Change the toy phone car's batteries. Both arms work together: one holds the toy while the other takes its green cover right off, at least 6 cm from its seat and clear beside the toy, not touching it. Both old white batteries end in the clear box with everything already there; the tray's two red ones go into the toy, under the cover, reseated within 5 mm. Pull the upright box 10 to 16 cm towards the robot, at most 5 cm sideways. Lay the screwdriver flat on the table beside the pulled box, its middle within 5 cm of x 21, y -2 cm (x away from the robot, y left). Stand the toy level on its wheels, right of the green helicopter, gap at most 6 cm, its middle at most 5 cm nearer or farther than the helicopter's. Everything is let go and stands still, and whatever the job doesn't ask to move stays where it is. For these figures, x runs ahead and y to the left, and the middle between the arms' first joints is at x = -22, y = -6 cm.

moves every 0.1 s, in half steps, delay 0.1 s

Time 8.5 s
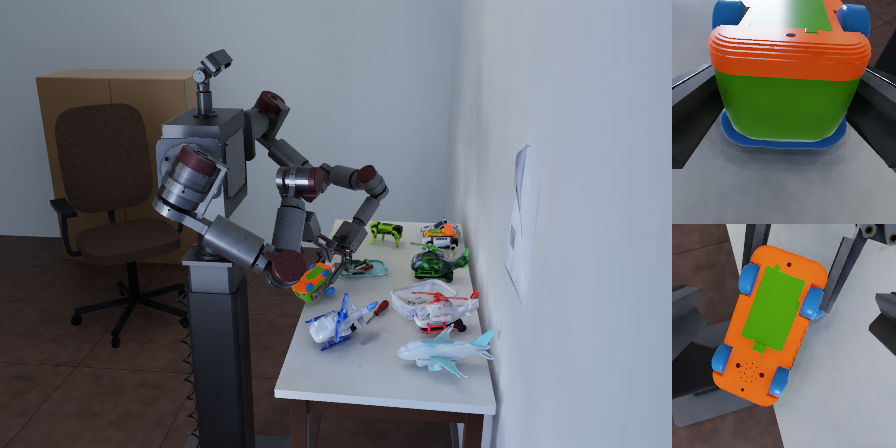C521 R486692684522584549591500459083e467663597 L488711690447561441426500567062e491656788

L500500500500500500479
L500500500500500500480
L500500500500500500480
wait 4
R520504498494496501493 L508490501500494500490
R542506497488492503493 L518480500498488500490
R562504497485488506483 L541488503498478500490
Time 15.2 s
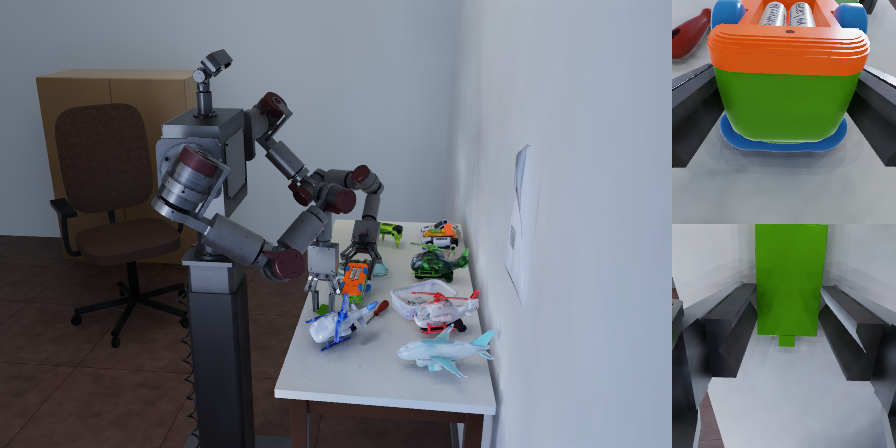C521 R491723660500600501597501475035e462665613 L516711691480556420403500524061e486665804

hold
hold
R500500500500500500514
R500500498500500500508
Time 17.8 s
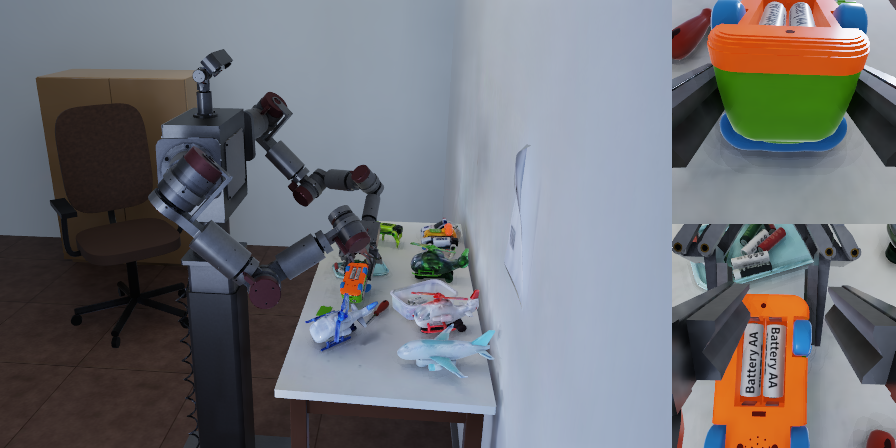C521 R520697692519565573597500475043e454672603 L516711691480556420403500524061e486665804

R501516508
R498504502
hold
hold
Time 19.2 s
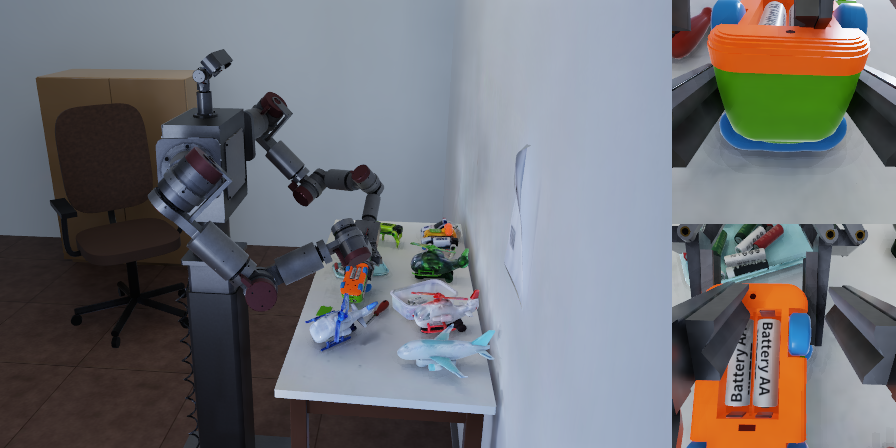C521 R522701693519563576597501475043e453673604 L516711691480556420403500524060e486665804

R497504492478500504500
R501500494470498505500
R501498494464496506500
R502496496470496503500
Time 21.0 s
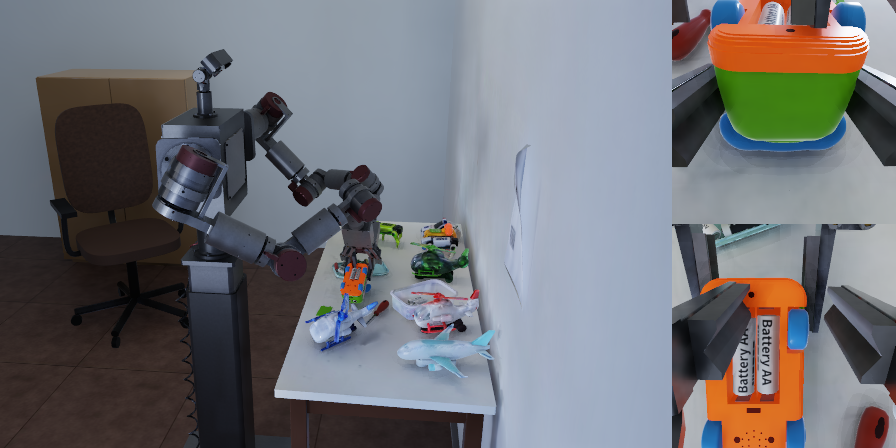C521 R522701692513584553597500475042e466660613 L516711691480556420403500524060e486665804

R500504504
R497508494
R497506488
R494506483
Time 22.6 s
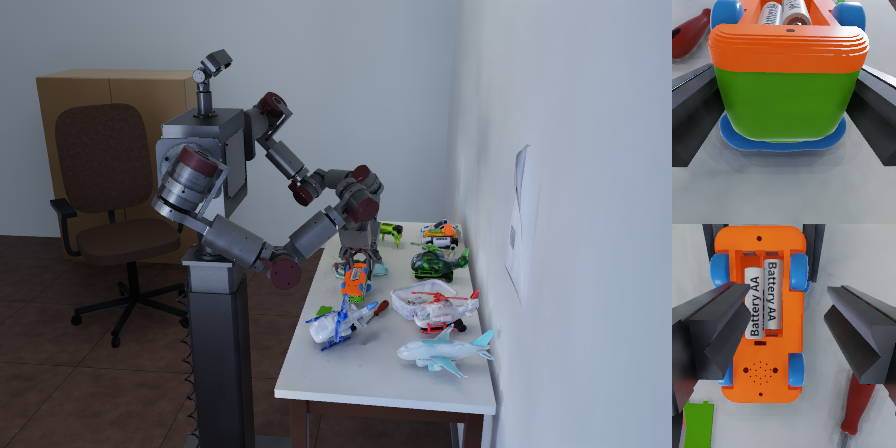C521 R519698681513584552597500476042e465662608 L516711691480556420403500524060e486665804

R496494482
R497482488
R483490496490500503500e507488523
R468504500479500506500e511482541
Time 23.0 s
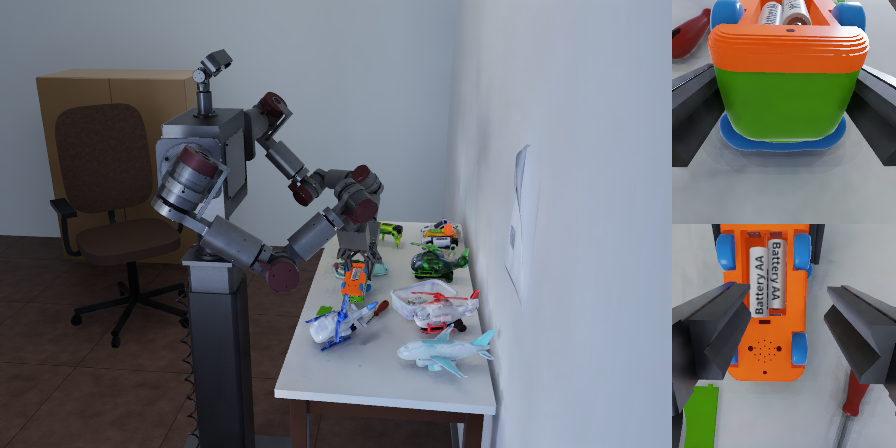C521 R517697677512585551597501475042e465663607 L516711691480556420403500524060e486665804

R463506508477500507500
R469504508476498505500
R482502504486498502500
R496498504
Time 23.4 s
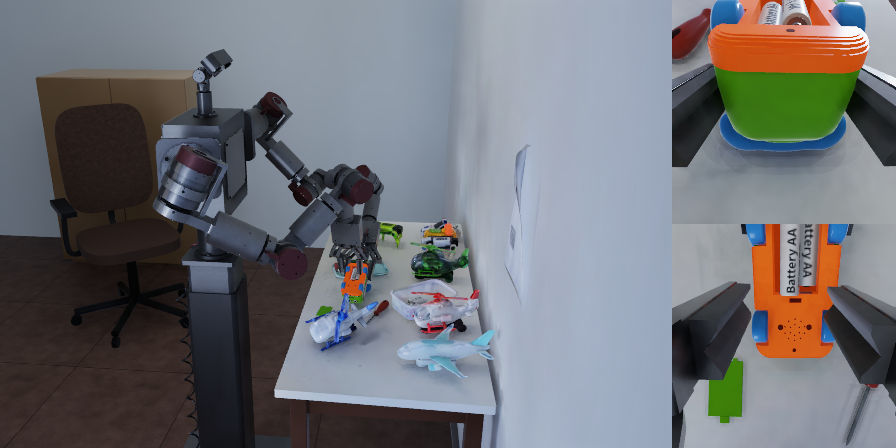C521 R511698678509593537597501475042e467659614 L516711691480556420403500524060e486665804

hold
hold
R505506509498500500489
R510510519494500503489
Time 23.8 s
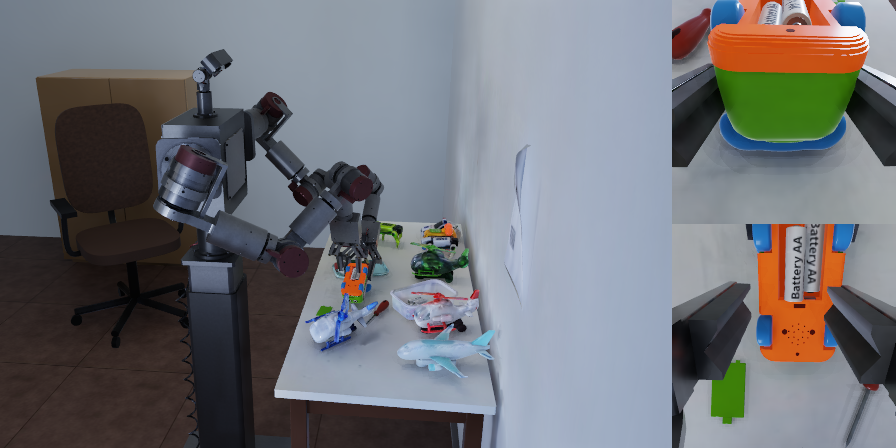C521 R511698678509593536597500475040e468658616 L516711691480556420403500524060e486665804

R511514525492498503484
R513512527494498501490
R508512519498498500494
R503512512
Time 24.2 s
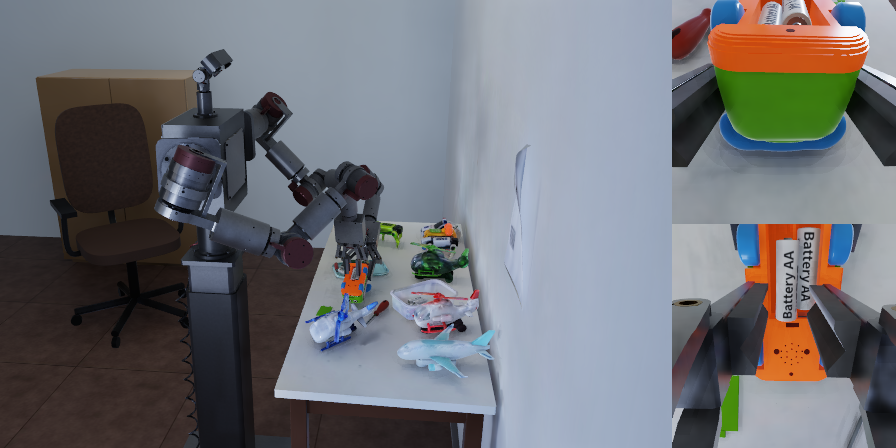C521 R513702682507595532597501475023e469655619 L516711691480556420403500524060e486665804

R500508504
hold
hold
hold
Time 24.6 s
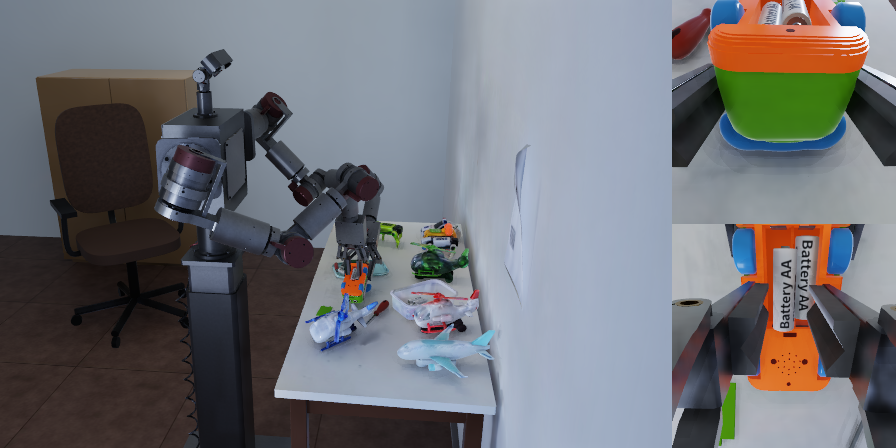C521 R514702683507594532597501476022e469655620 L516711691480556420403500524060e486665804

R498504504
R497510508
R499512508
R499514506
R500508502
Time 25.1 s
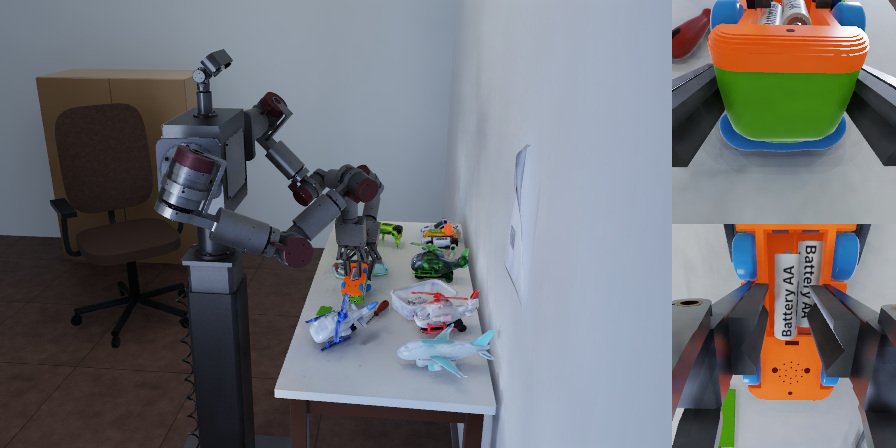C521 R514704684507594532597501476022e468655620 L516711691480556420403500524060e486665804

hold
hold
hold
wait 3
R498502500498502500484
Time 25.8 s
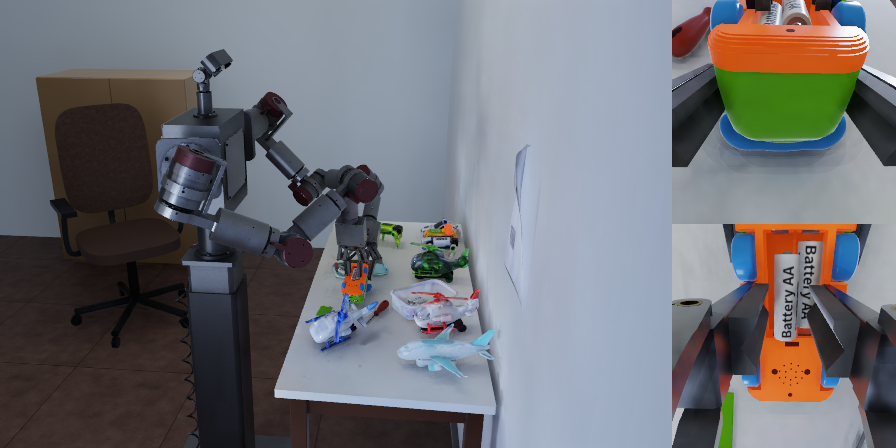C521 R514704685508594532597500476022e468655620 L517711691481556420403500523060e486665804

R498502500498502500484
R498502500500500500490
R502504496
hold
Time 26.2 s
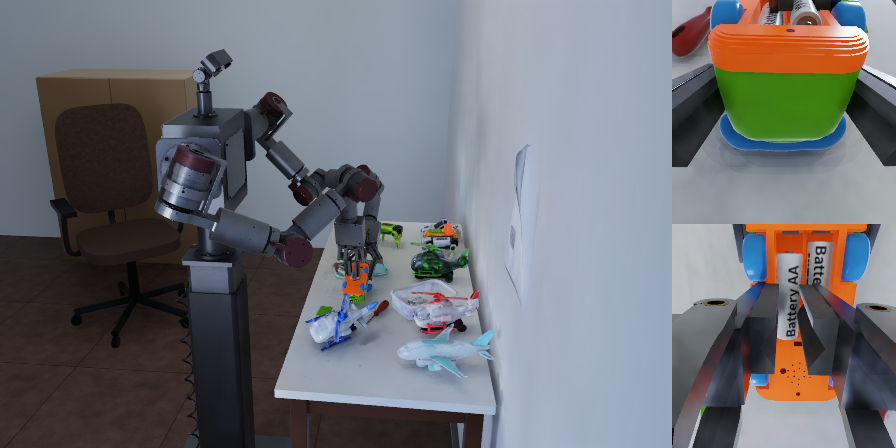C521 R513704685507594532597501476011e468655620 L517711691481556420403500523060e486665804

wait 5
R497486494
R497472490
R508456483500500498490
R519446476502502496491
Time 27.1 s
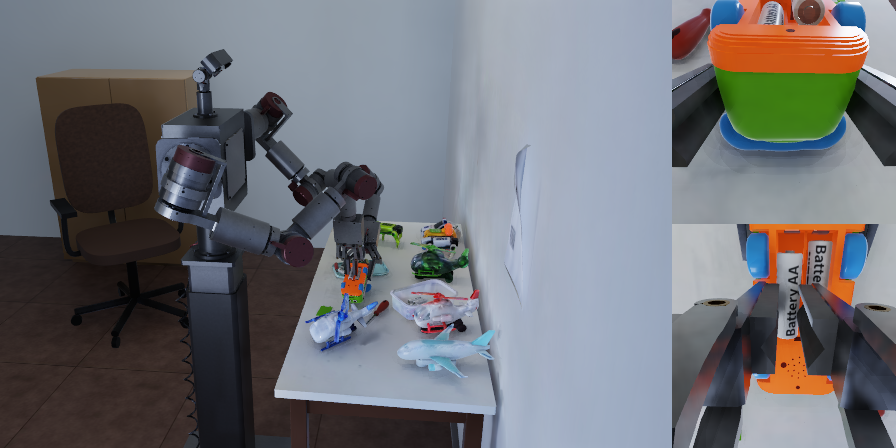C521 R512701684507595531597501476010e469655620 L516711691480556420403500524060e486665804

R567466472506506485491
R607494470509510475491
R621504466509512473491
R619506464509512475491
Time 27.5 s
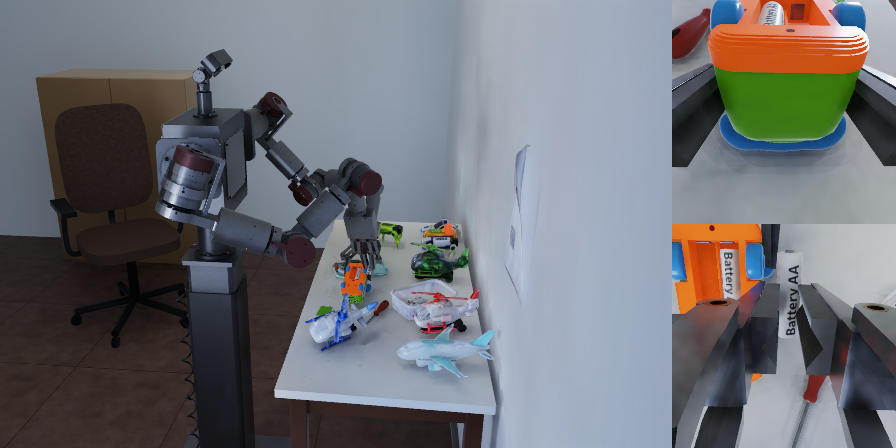C521 R528695679521591536595489472010e472653615 L516711691480556420403500524060e486665804

R621506464509512475492
R621506466509512473492e492514481
R611512469509512475492e486520485
R596520475509510477492
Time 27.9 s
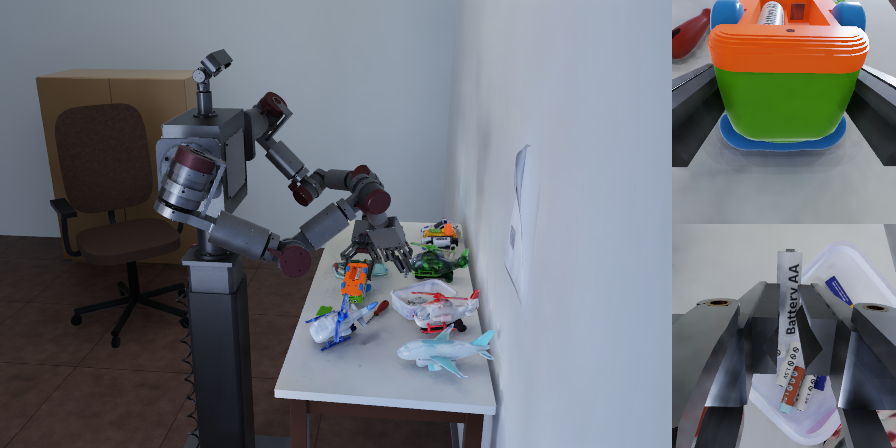C521 R554696673542582540589473463010e471656609 L516711691480556420403500524060e486665804

R567542484505506487492
R543564493
R525566503
R513560509502500500506
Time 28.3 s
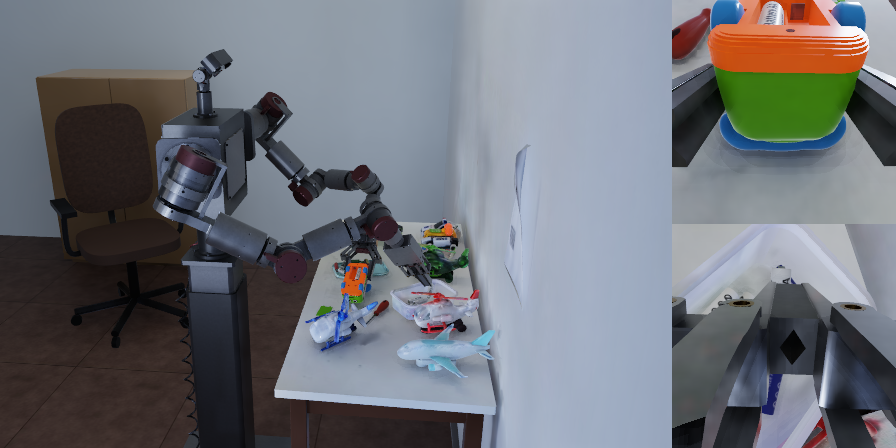C521 R568706669550577540585467459000e469658607 L516711691480556420403500524060e486665804

R503548506500500500506
R500532502500502500506
R500500500500500500505
R500500500
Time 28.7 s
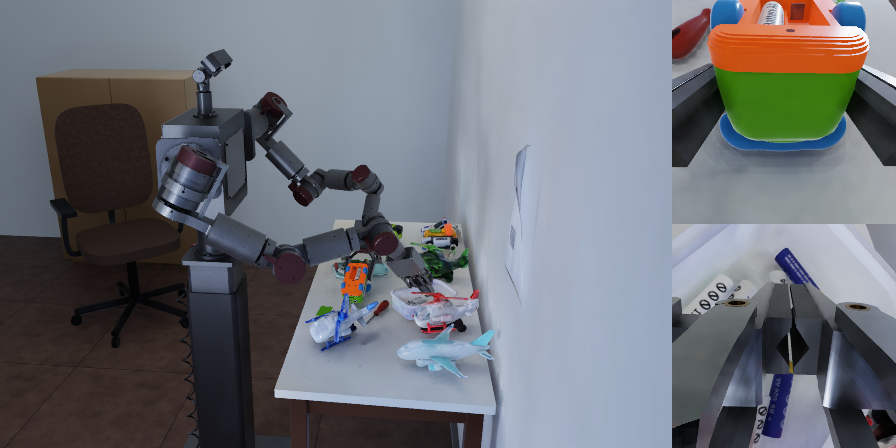C521 R569714670550577540585467458001e468660608 L516711691480556420403500524060e486665804

R500508500500500500505
R500504500500502500505
hold
hold
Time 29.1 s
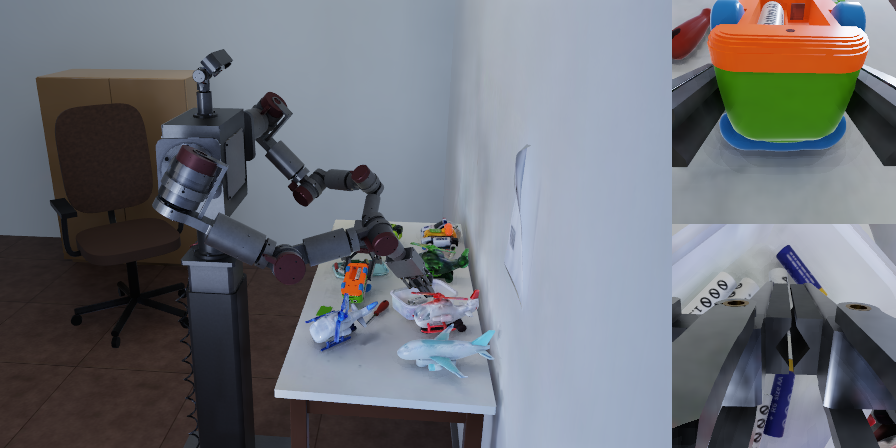C521 R570714670550577540584467458002e468660608 L516711691480556420403500524060e486665804

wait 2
R494480497
R489460491
R471440493502498502505
R455424497504496504505
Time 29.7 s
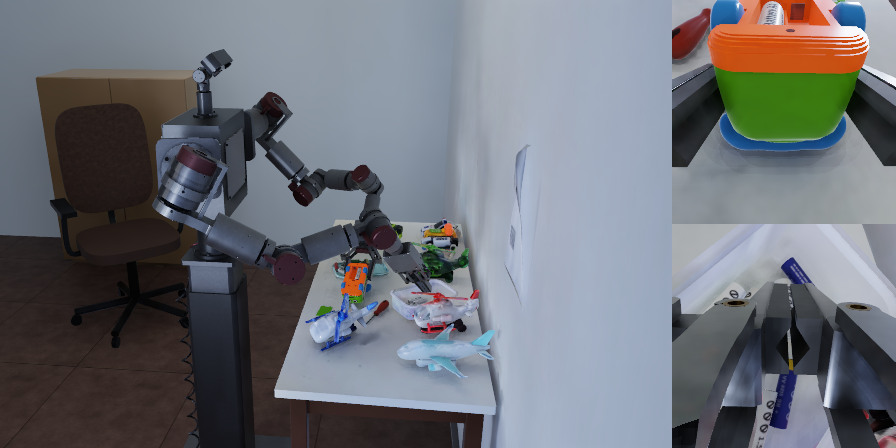C521 R567708670549577540585467459002e468660608 L516711691480556420403500524060e486665804

R428444520515488508513
R404468541524482515513
R395484550524480517519
R393486554524480517512
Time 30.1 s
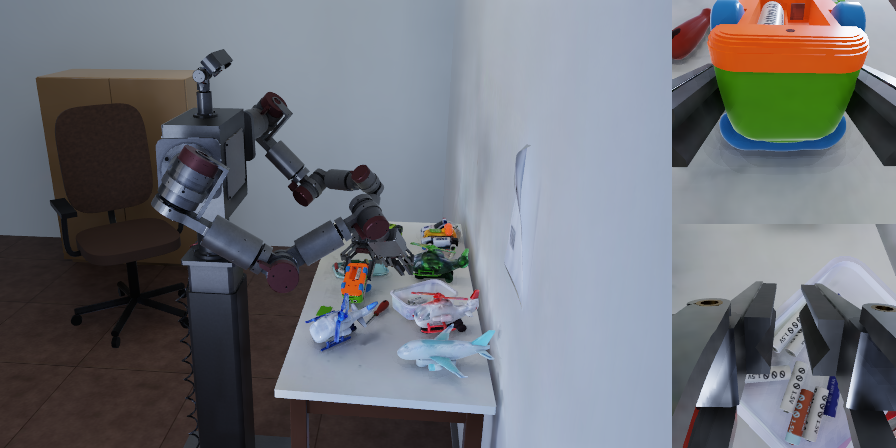C521 R550698676539575554591479464016e465663605 L516711691480556420403500524060e486665804

R391486555526482519518
R391486555526482517512
R397494550520484514512
R402500545513490511506
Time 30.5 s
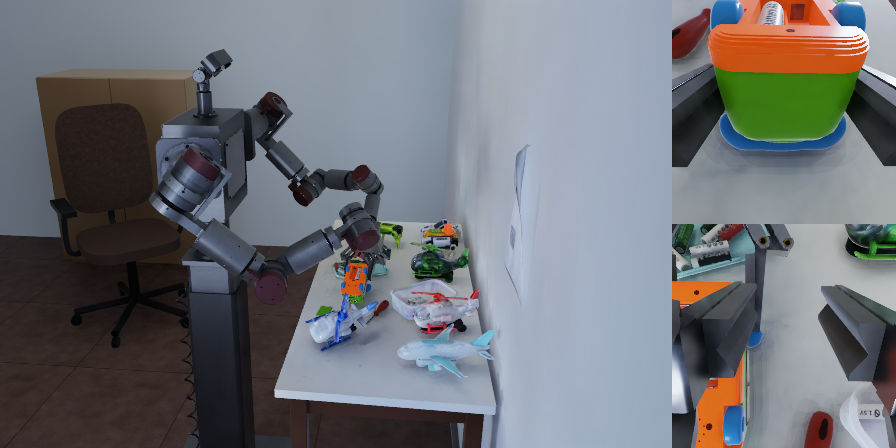C521 R528694687522567571597496474037e458669605 L516711691480556420403500524060e486665804

R418510538507496505500
R435518528
R464524518
R487530512
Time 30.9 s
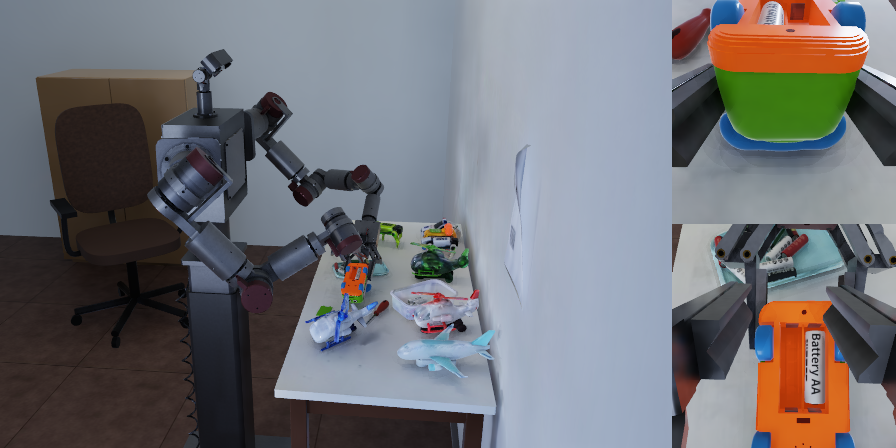C521 R513696694517564575597500477041e449674607 L516711691480556420403500524060e486665804

R496518504
R498506502
hold
Re505500491
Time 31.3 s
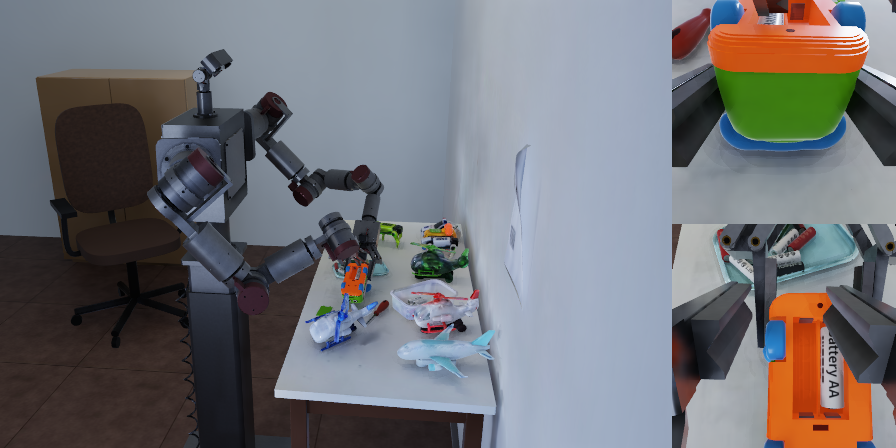C521 R512699695517564575597501477041e447676608 L516711691480556420403500524060e486665804

R502506502
R504514504
R502514504
R500512500
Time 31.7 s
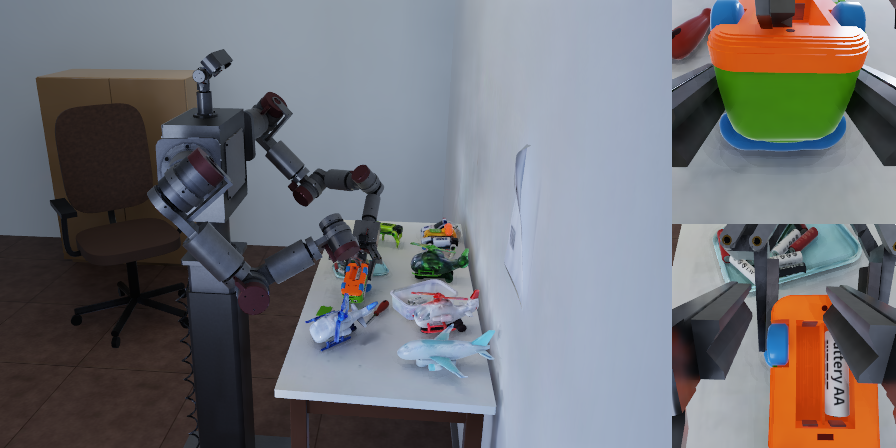C521 R512700696517564575597501478041e447676607 L517711691481556420403500523060e486665804

R497512494
R497512488
R496510486
R496510484
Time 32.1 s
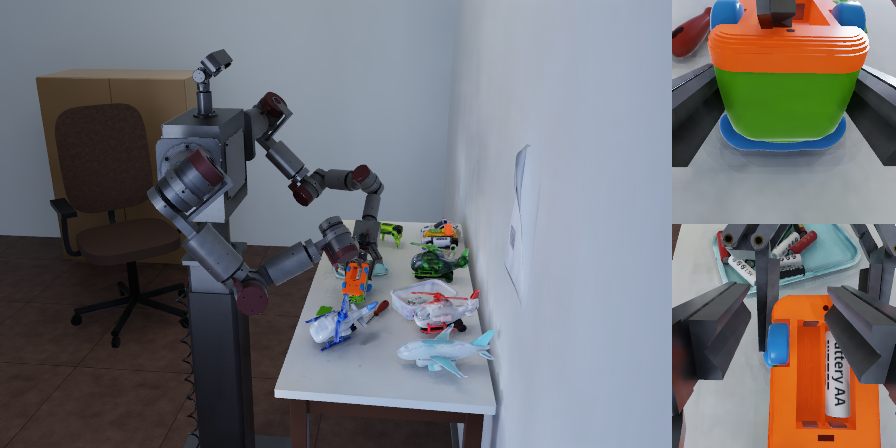C521 R512700696517562576598499478042e446676607 L517711691481556420403500523060e486665804

R496510486486500504500
R497504492479500506500
R502500496471502507500
R504498496465502508500
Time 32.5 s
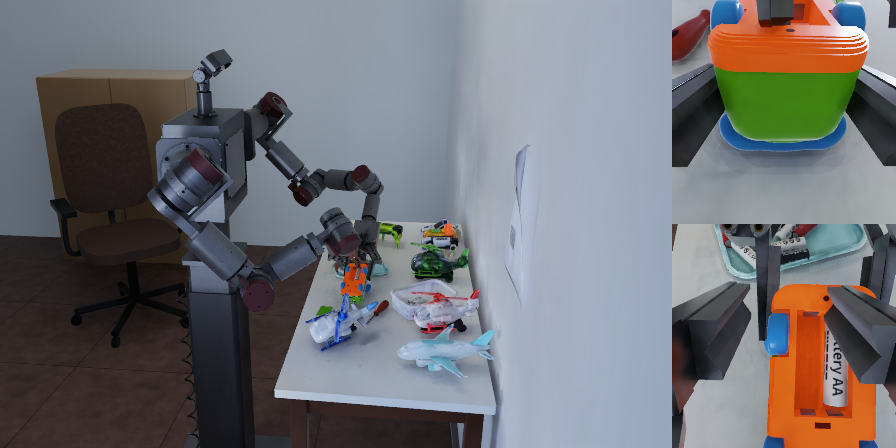C521 R511701695515570569598500479042e450673608 L516711690480556420403500524060e486665804

R506494495472500505500
R504494496478500504500
R504498496486502502500
R504500498
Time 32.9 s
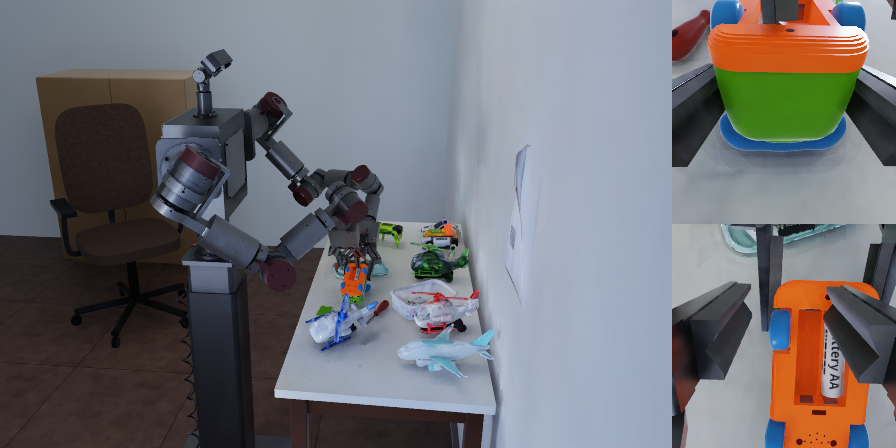C521 R511701694512583555598500479041e460666615 L516711690480556420403500524060e486665804

R502504496
R504502496
R502502496
R502504496
R502504496
R502504496
R505500506
R506496515
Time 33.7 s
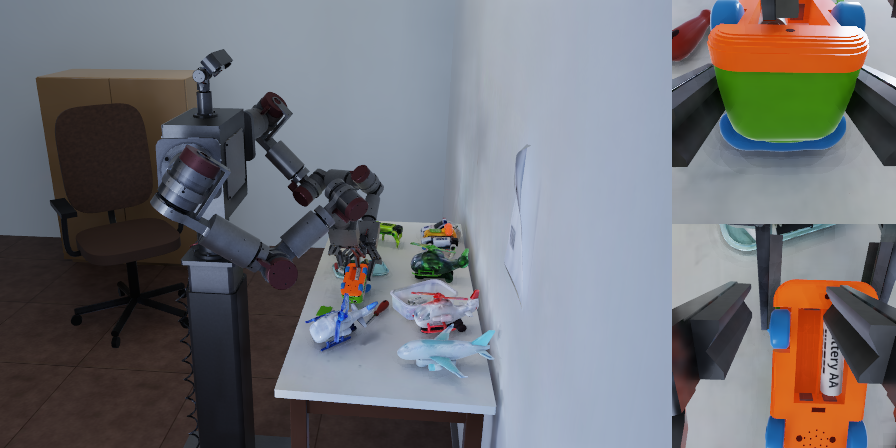C521 R511701694512583554598499479041e460665615 L516711690480556420403500524060e486665804

R506498513
R503502512
R502506500
R499508490
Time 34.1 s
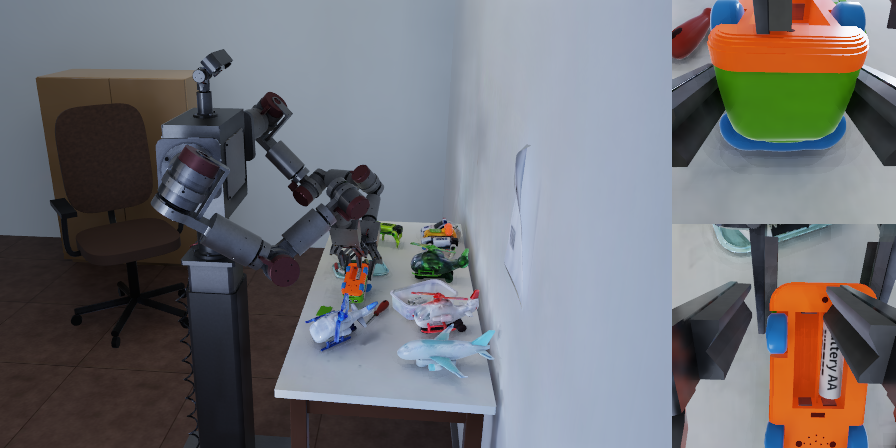C521 R512701695512584553597500478041e461664617 L517711691481556420403500523060e486665804

R496506486
R496504484
R496502484
R496502484
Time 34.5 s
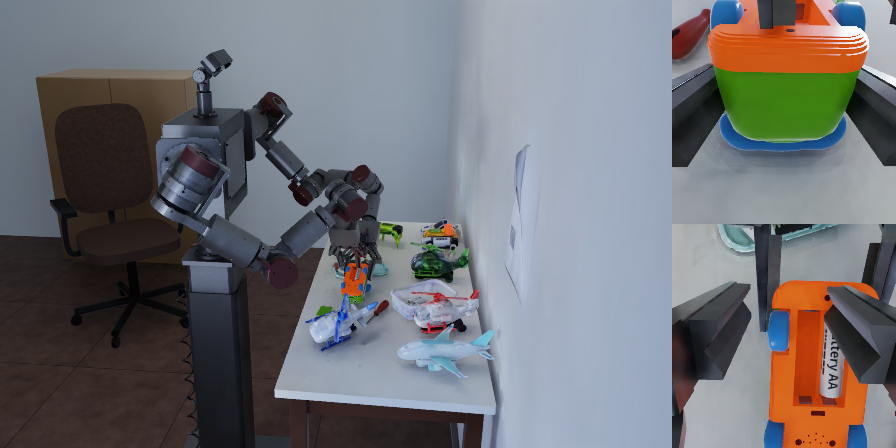C521 R511701695512583554598499479042e460665616 L516711691480556420403500524060e486665804

R498496482
R498492482
R496490480
R494488479
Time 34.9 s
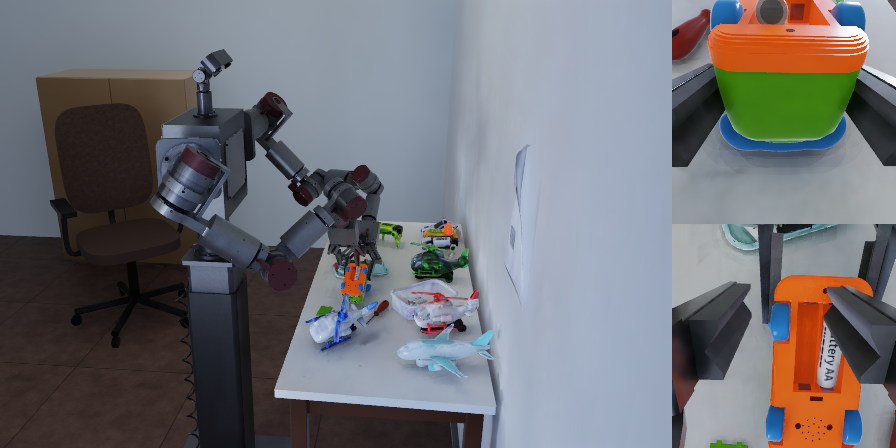C521 R510699692512583554598499480042e460665614 L516711691480556420403500524060e486665804

R495492474
R495496470
R495498470
R495500470
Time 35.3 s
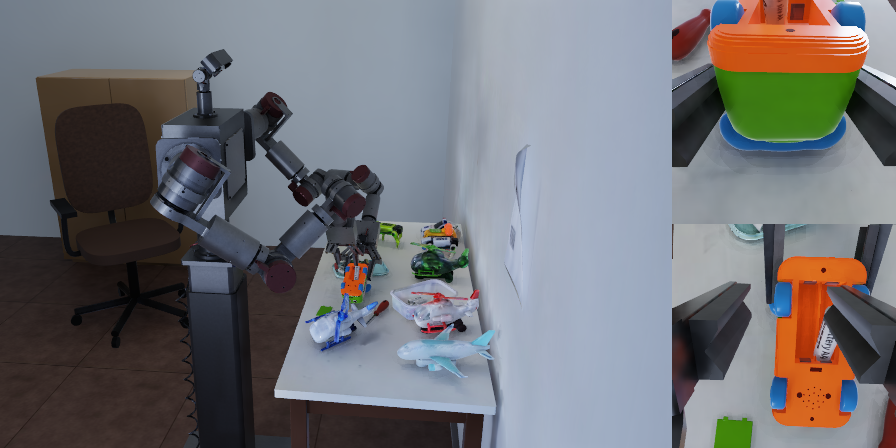C521 R509696688513583554598499479042e461666612 L516711691480556420403500524060e486665804

R495506472
R495510472
R496498480
R496486486
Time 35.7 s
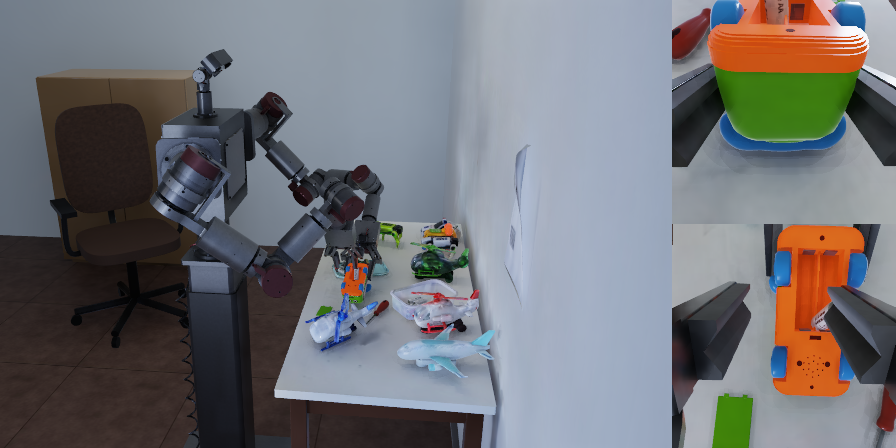C521 R508697682512584553598499478042e461666609 L516711691480556420403500524060e486665804

R515492488488500503500
R530506484479500506500
R535504488476500505500
R533502488476500503500
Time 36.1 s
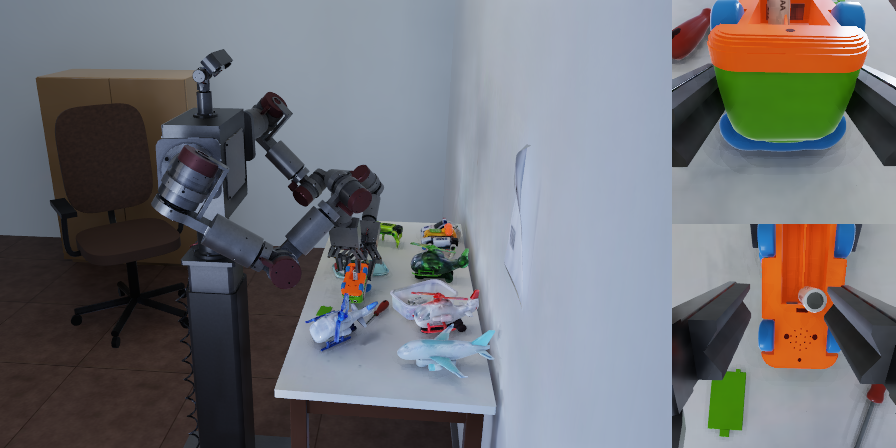C521 R511698678509589544597501477042e466662610 L516711691480556420403500524060e486665804

R520500496486500502500
R508496501
hold
hold
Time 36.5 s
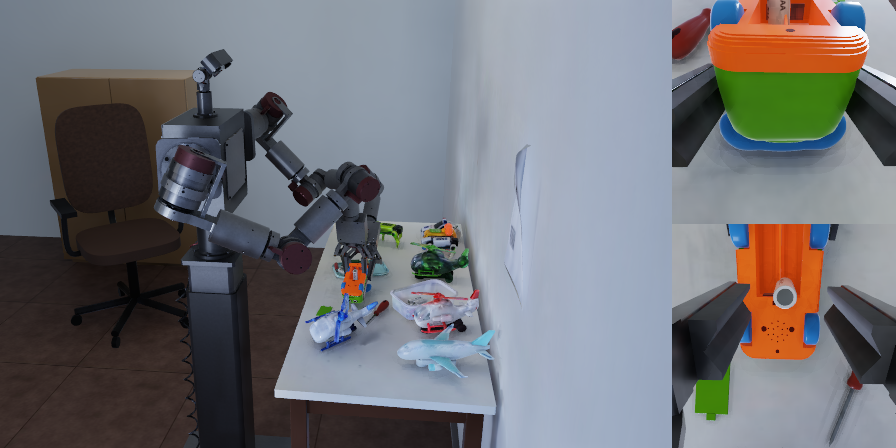C521 R514698677508593536597501477042e470656614 L516711691480556420403500524060e486665804

hold
R498514504494500501490
R499526508488500503490
R499524512494500501488
R501520512500500500493
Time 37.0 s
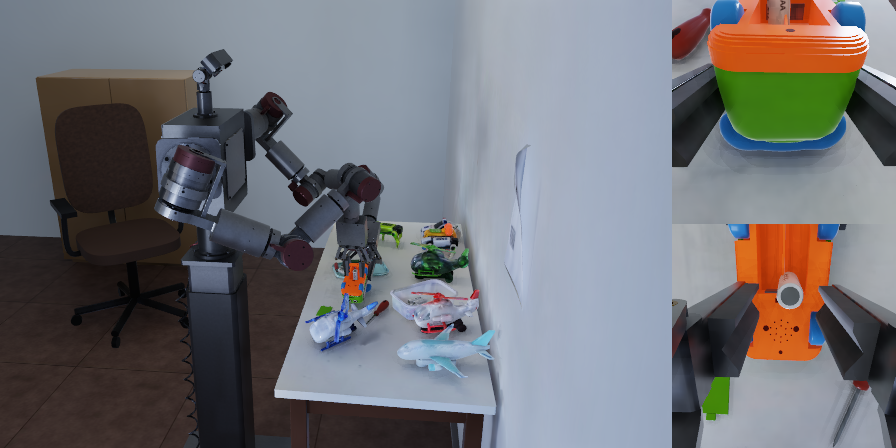C521 R514701678507594532597501478032e470655615 L516711691480556420403500524060e486665804

R501514506500500500476
R500504500500500500479
R500500500500500500490
Re495502509
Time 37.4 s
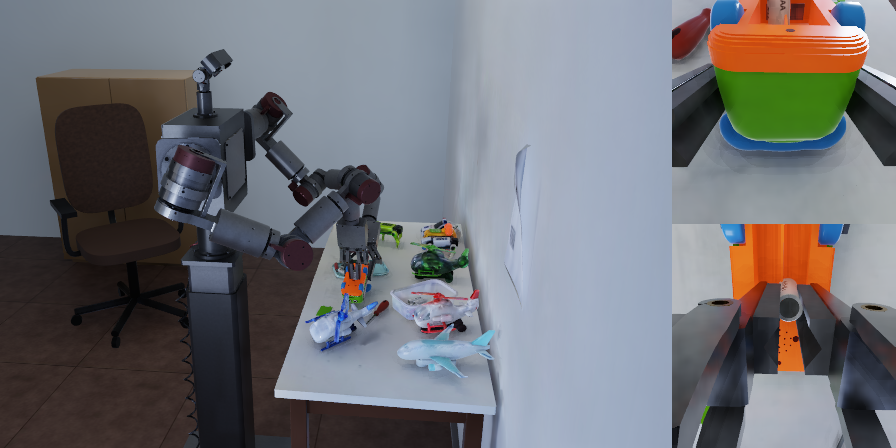C521 R514703679507595532597501477009e470656616 L516711691480556420403500524060e486665804

hold
hold
hold
hold
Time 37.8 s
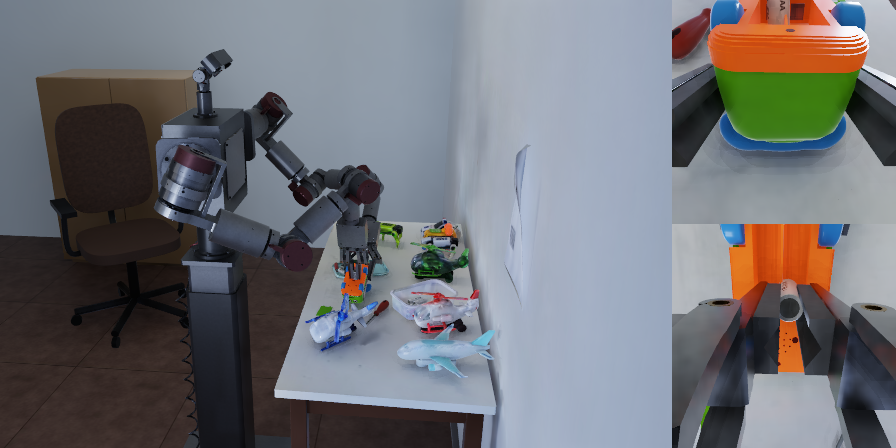C521 R515703679507595532597500478009e469656617 L516711691480556420403500524060e486665804

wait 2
R497484494
R497468488
R514454480502500496500
R532448476503502494500
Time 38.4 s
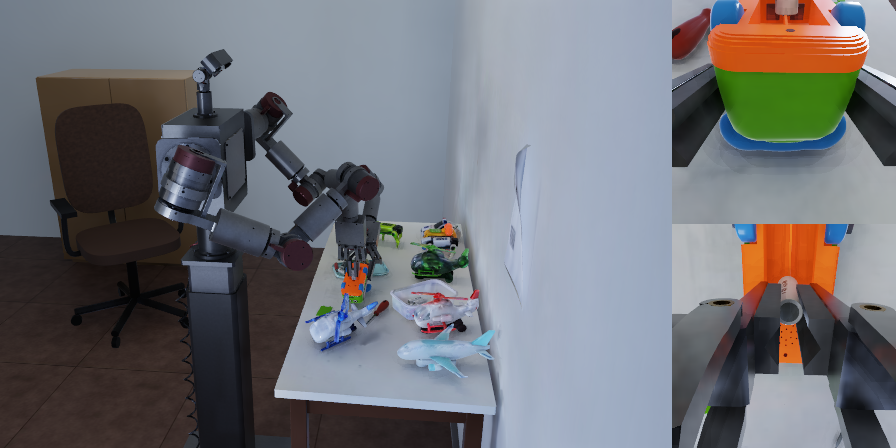C521 R514700678507595532598500478008e470655616 L516711691480556420403500524060e486665804

R577470473506508485500
R618492473509510475500
R629502469511512473500
R629506467511514475500e497510476
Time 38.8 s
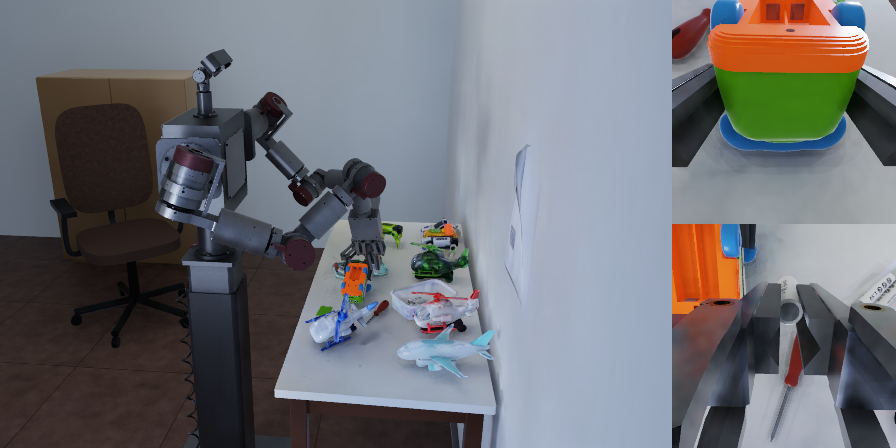C521 R532694673521591537596488473008e473653612 L516711691480556420403500524060e486665804

R623508470509514475500e494512483
R612514475509512475500
R583534487506508483500
R553558492503504494500
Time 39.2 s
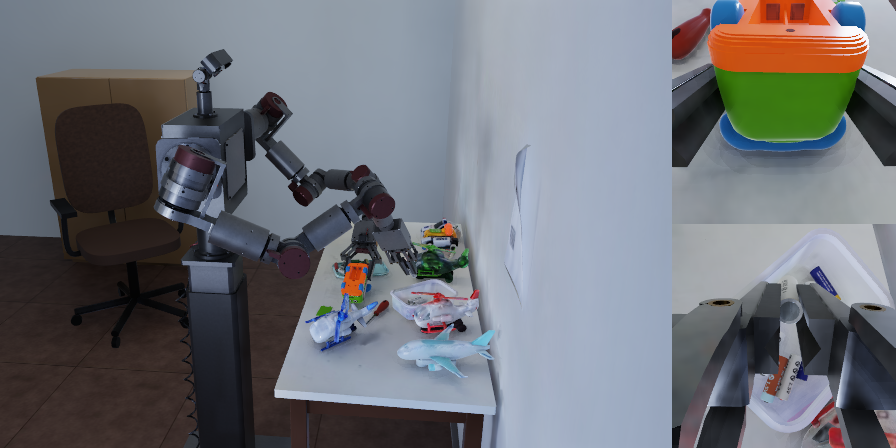C521 R557696668541582540589473464008e472655607 L516711691480556420403500524060e486665804

R528564503
R513568507
R503552506
R498538502
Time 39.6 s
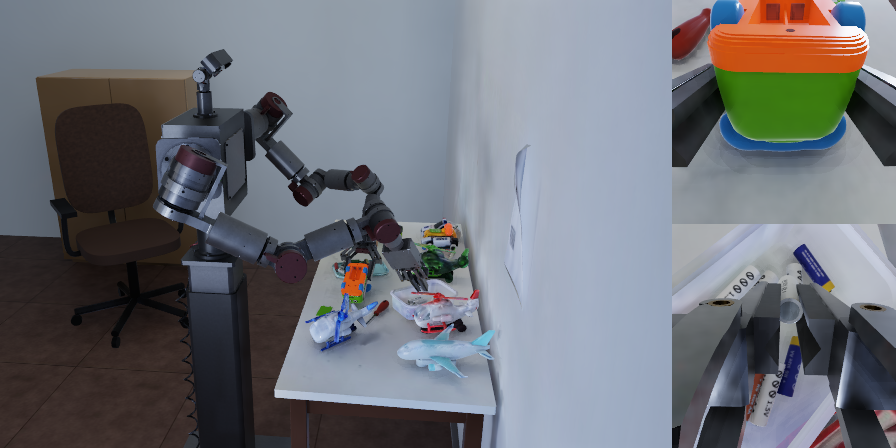C521 R563709667543581540588472462008e470658607 L516711691480556420403500524060e486665804

R500518502500500500516
R500506502500500500516
R500500502500500500511
hold
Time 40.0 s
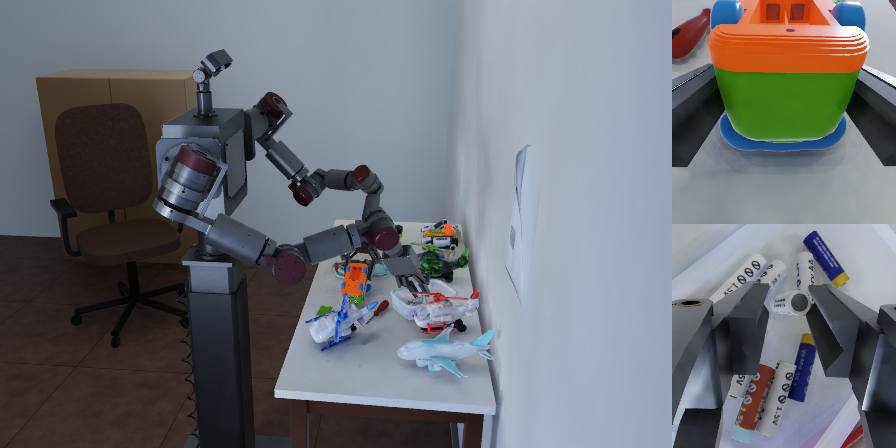C521 R563713667543581540588472462022e469659607 L516711691480556420403500524060e486665804

hold
hold
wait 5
R495478494
R489456489 L500498500
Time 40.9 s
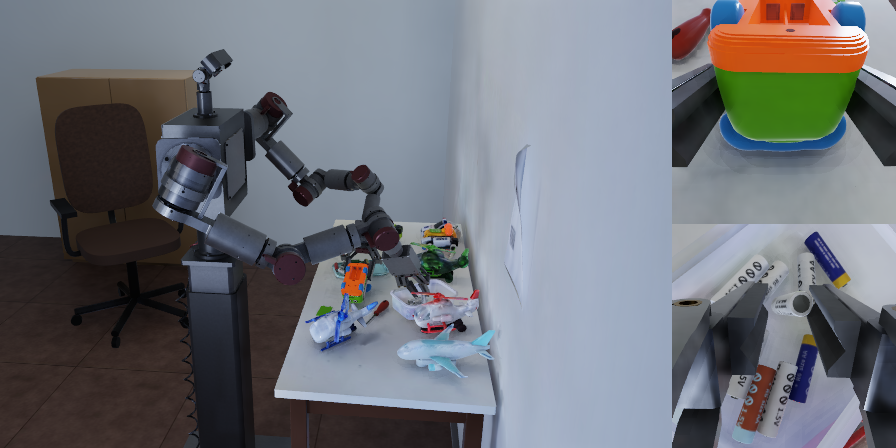C521 R563712668542581541588473462023e469659607 L516711691480556420403500524060e486665804

R466438482 L500496500500500500514
R445430474 L500496500500500500511
R414460469 L503488512500500500512
R386490471 L504476522500500500505
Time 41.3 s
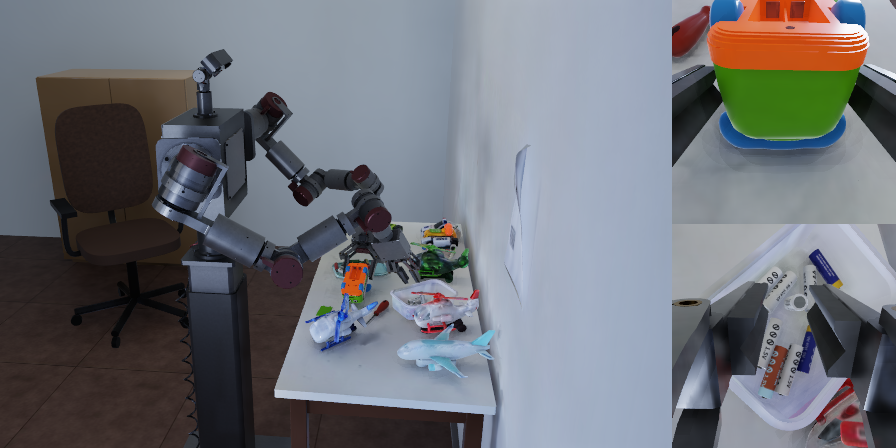C521 R553699665543581541588472463023e467661604 L516711692480557420403500524070e486665805

R376506470 L510466535
R372510470 L513458547
R372514470 L515470547502478502500
R372514472 L517486542505456506500
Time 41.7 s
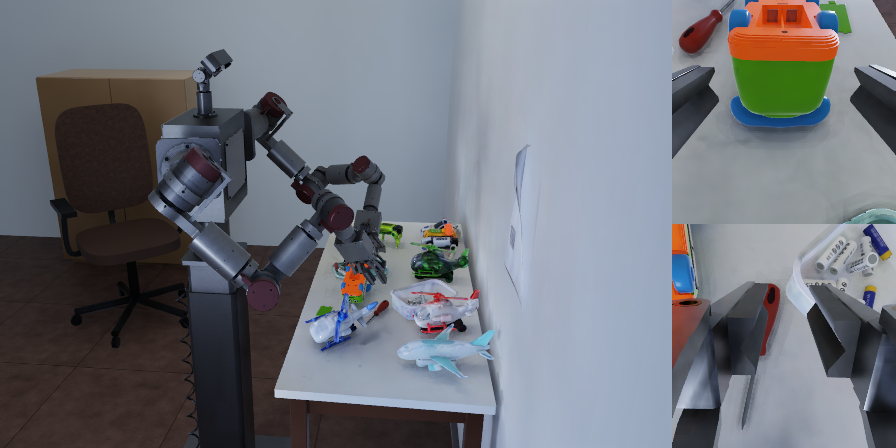C521 R527699659543581541588472463023e454672598 L518704699483557420402499520073e485665811

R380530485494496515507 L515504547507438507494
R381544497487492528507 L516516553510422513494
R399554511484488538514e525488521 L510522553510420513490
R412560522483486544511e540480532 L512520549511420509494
